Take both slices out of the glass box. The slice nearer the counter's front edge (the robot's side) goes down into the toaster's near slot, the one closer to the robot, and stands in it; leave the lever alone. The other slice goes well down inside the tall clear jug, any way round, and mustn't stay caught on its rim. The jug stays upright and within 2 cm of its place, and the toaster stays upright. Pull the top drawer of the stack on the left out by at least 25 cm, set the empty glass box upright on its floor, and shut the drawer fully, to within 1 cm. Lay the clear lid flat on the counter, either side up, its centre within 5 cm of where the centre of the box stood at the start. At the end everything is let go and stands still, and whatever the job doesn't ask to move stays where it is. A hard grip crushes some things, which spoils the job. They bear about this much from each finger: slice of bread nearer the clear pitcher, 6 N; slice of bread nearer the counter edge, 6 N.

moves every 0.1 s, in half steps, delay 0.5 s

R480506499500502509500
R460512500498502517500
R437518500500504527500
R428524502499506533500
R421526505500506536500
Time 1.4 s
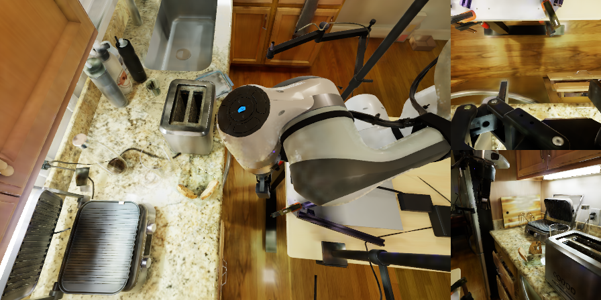C566 R530639295528596507492510401088e627553314

R419528506502508537500
R418528508502508537500
R419526506502508537500
R425526507503506535500
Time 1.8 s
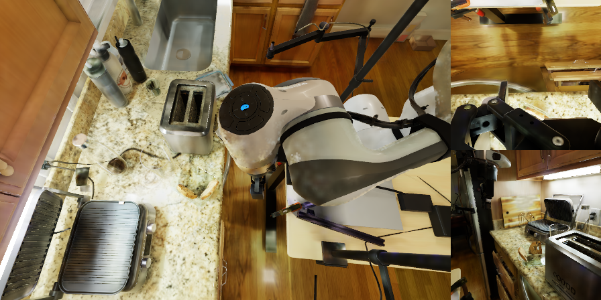C566 R524640294520598506491508401088e627553314

R434522507503506530500
R445520508503506526500
R461514507502504519500
R468510506503504517500
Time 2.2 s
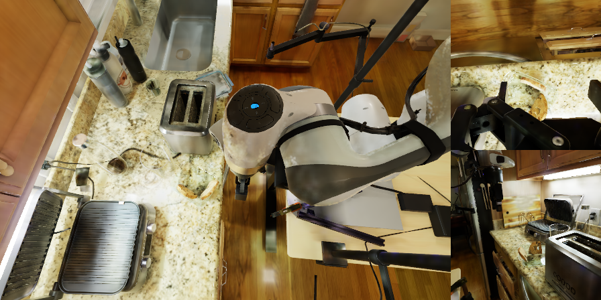C566 R512643294502600504486504401088e627553313

R470508507502504514500
R472508506502502514500
R474510507503502513500
R476510508503502513500
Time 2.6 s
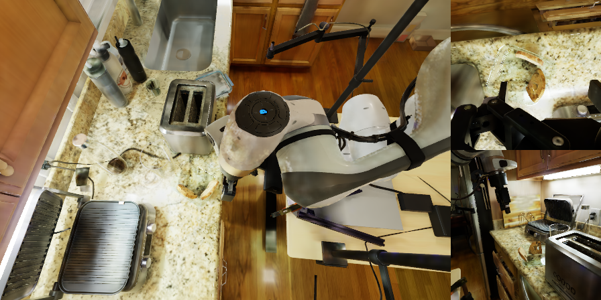C566 R502646294487599504484502401088e626552313

R477510506504504511500
R477508506504504511500
R481506506503502508500
R487504507504502506500
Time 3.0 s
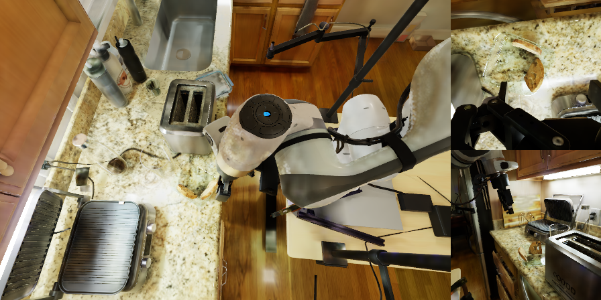C566 R498647294481598503483500401088e625552312

R492504507502502505500
R495502506
R496502507
R497502505
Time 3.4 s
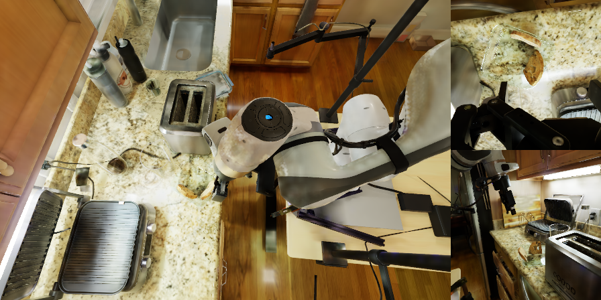C566 R495648294477597504482499402088e624552312

R497502505
hold
hold
hold
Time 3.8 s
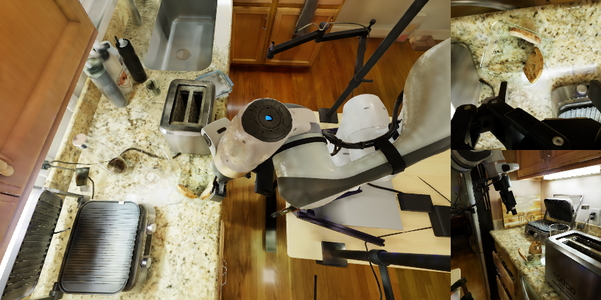C566 R495648294476597504482499402088e623552312

hold
hold
R501514503505486498460
R499530502509470496460
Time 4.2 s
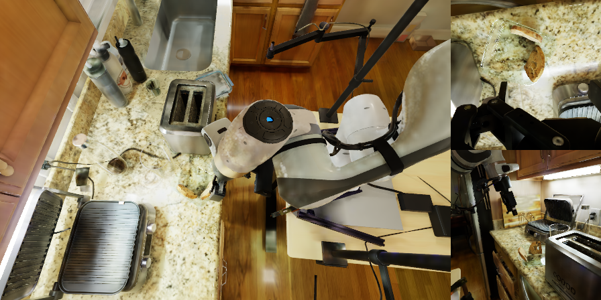C566 R494649295475597504481499402088e623552311

R499544502510458494460
R496554498511450492460
R493558496510448489463
R493560496510446489472
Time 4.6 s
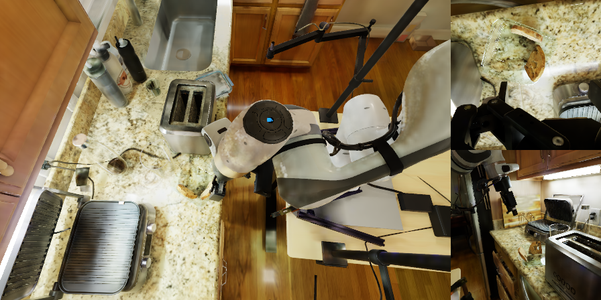C566 R494649295474597505481500402086e623552311

R492560494509446487482
R492560494509444487491
R492558494508444488500
R492558494510446489500
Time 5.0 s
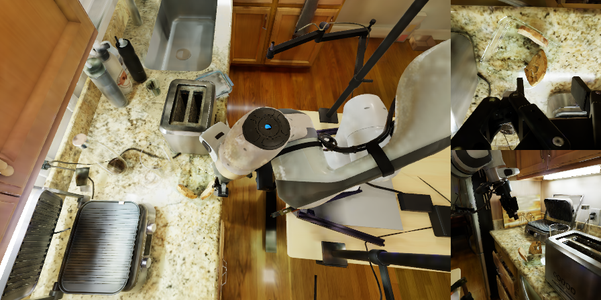C566 R494654296475597507498507400051e621551311

R491558496510446489500
R492560494510446489500
R491560496510446489500
R491560496510446489500
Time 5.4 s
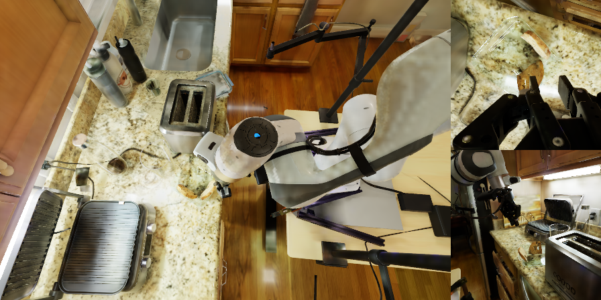C566 R494662297478597508524513404028e614550312

R493556496508450488500
R493552496507454490500
R493544496506460492500
R493532496504472493500
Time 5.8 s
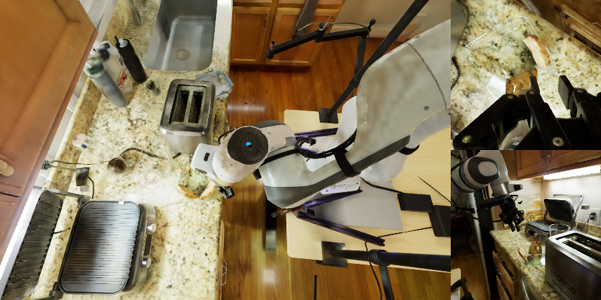C566 R493669297480598509547517414028e607549313

R494526495503476495500
R492522494503478495500
R491522496503476495500
R491524496503476495500
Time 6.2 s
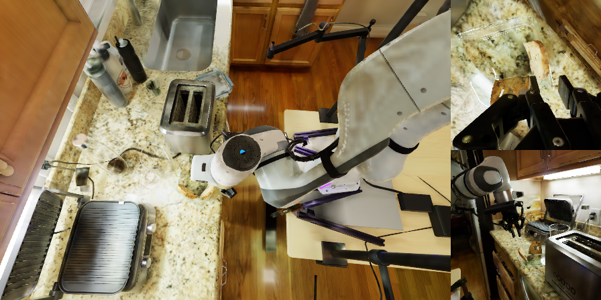C566 R493676298482598510566520428028e600549314

R490526497503476495500
R491520496503482495500
R491514496500488496500
R491508496499492497500
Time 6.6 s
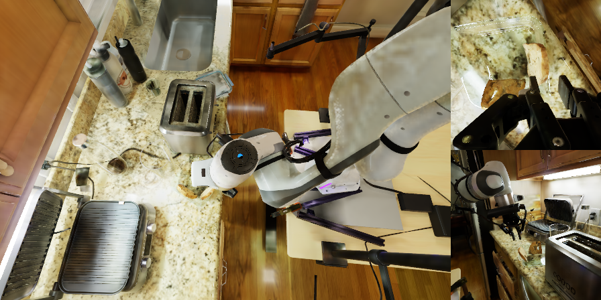C566 R493680298483598511574520436028e597549314

R489504495499494497500
R489504495
R489504495
R491504496
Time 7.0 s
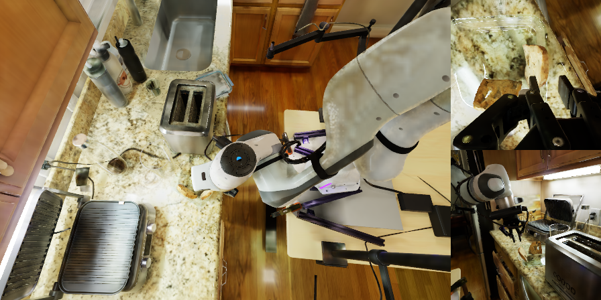C566 R493683298483598511580520443028e594549314

R492504498
R496502500
hold
hold
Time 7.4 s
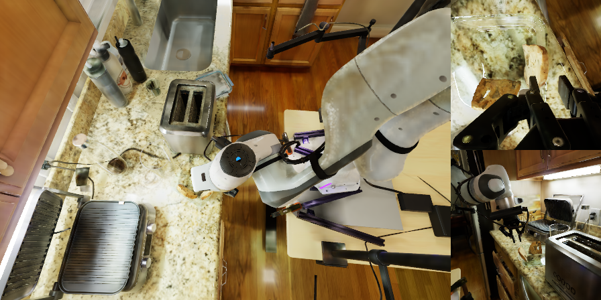C566 R493683298483598511581520445028e594549314

R504498500
R504498500
R504498500
R504498502
